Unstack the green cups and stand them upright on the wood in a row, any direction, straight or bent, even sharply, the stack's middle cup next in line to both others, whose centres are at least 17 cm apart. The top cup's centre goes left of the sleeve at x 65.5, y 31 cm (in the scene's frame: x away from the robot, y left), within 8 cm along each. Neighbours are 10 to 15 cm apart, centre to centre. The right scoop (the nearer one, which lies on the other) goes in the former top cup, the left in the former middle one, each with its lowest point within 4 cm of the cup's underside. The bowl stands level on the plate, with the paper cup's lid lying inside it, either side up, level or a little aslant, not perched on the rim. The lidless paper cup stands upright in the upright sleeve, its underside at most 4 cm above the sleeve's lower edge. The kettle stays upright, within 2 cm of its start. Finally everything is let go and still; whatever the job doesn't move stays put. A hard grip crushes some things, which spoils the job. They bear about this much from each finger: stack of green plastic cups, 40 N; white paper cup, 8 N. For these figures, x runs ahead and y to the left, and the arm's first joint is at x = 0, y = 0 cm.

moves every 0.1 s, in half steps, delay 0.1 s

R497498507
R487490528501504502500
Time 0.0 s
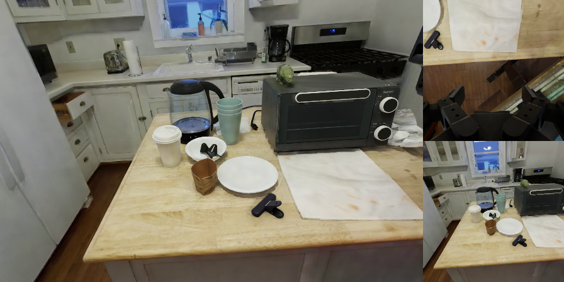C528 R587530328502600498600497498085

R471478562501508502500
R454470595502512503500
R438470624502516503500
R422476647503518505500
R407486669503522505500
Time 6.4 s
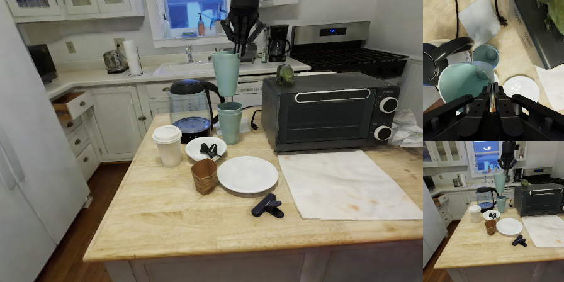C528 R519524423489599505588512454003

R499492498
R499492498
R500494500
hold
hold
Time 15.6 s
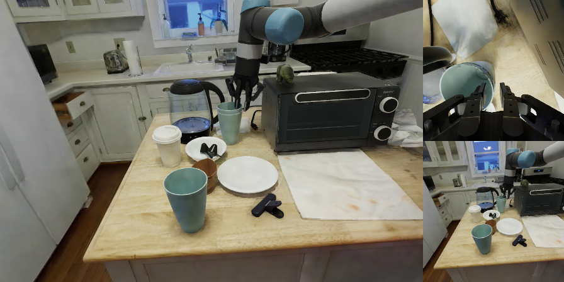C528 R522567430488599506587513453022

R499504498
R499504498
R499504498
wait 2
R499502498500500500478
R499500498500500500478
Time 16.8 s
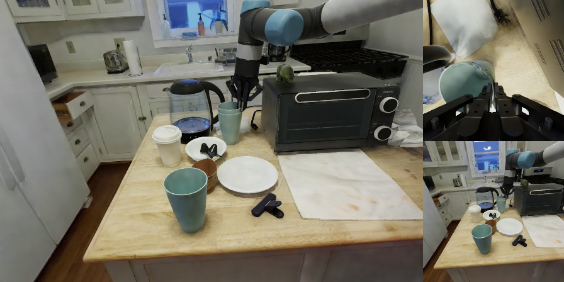C528 R522567429489599506588513453003

R498412501
R498384501
R500372500
R500364500
R500364500
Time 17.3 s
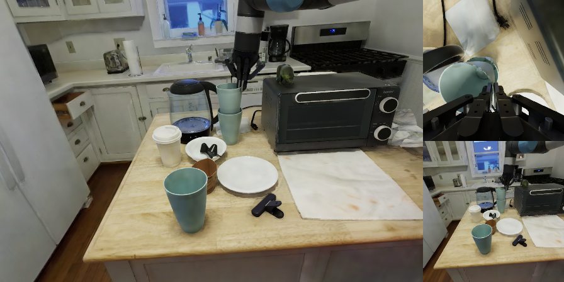C528 R522548429489599505588512453003

R482380476
R465394451
R449410426
R446414421
R448422424
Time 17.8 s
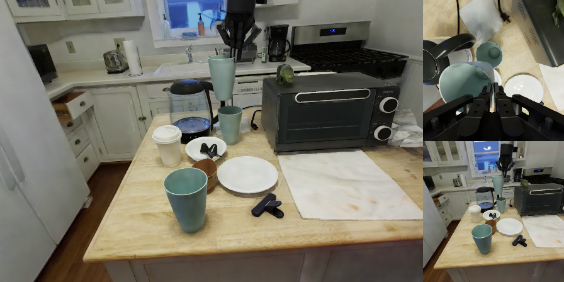C528 R515525420489599505588512453003

R452428431
R467444450
R478458467
R493476486
R498482494
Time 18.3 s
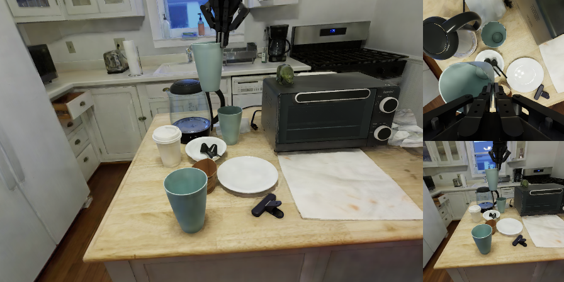C528 R506514408489599505588512453003

R502488499
R502488499
R502490499
R502492499
R502494499
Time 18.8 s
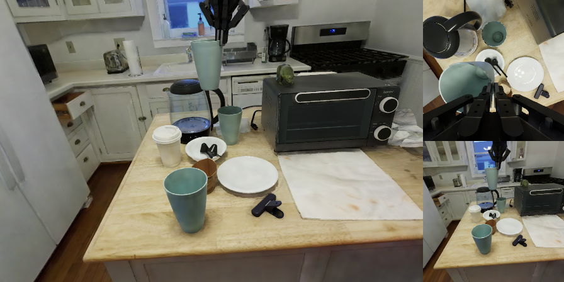C528 R506513408489599505588513453003

R502494499
R500496500
hold
hold
hold
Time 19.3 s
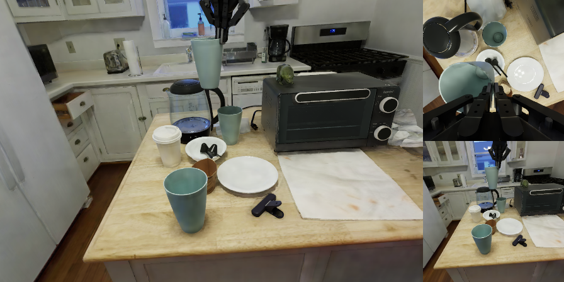C528 R506512408488599506587513453003

R483516489500492500497
R439556454501474497497
R381610403501448497497
R338658348499426498497
R328690304498414501497
R393630362498442501497
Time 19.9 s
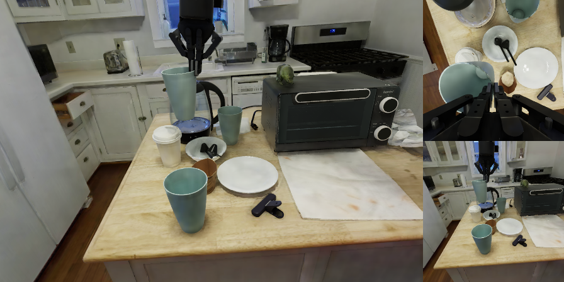C528 R484532388488599502598512486003

R410630348500442500497
R420634335500440500497
R415656297500430500497
R453602363498454501497
R482550436497480499497
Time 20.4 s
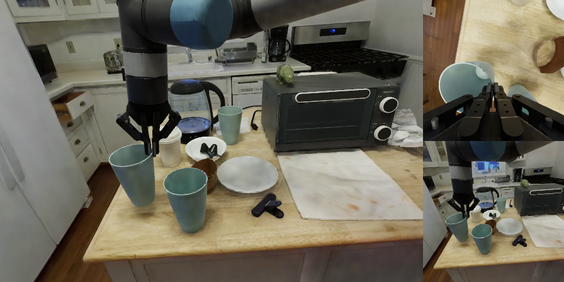C528 R464563350488599497593513534003

R496518483
R499508498
R500508500
R500508500
R500506500
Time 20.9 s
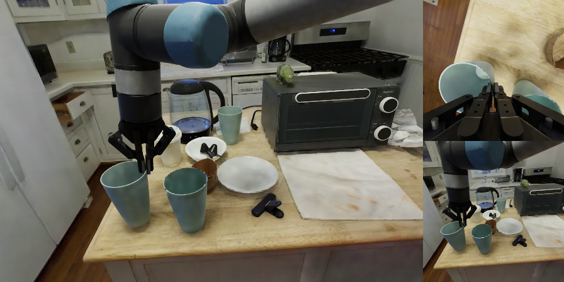C528 R462567345488599495591513539003

hold
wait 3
R500506500
R500512500
R500516500
R500516500
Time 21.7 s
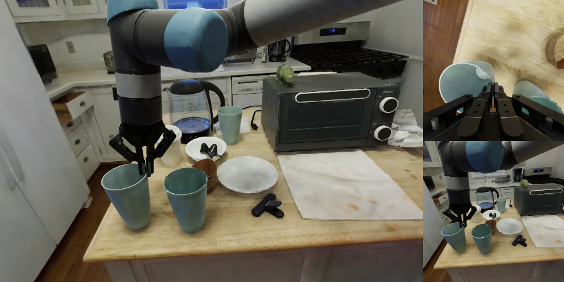C528 R462568345488599495591513539003

R500514500
R500510500
R502508499
R502506499
R502504499500500500518
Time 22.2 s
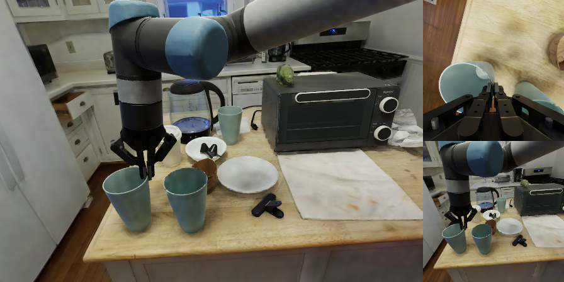C528 R462571345488599495591513539003

R500500500500500500518
R500498500500500500517
R500498500500500500505
R500488500
R500476500
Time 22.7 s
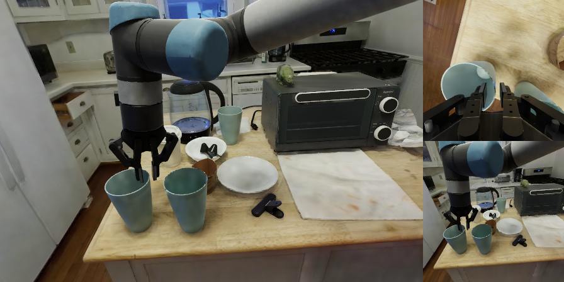C528 R462571345488599495591513539021

R505454508500504500500
R511436517503508501500
R511440521503512501500
R510456519501512502500
R506476513500508500500
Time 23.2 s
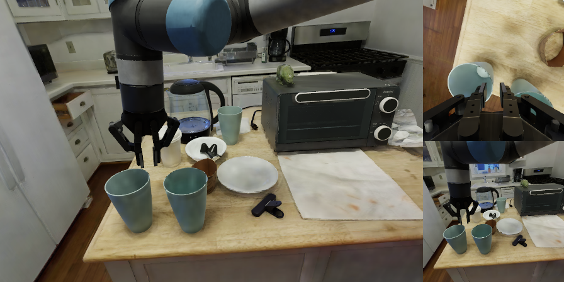C528 R464563347488599495593512534021

R504484507
R501488502
R500490500
R498490501
R498490501
